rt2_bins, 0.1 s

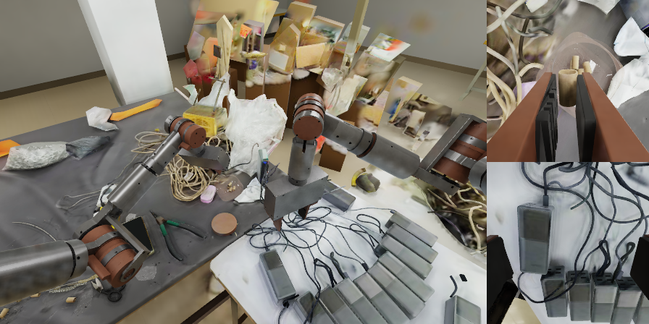R 520 -125 178, 0 0 -100, 44 -90 0, 72. L 777 91 125, 36 -28 -89, -39 -91 13, 10. Base. Camera 152 0 691, 76 -1 -65, -2 -100 -1

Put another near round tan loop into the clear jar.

0 128 128 128 128 128 128 0 126 123 123 128 129 126 255 128 128 128
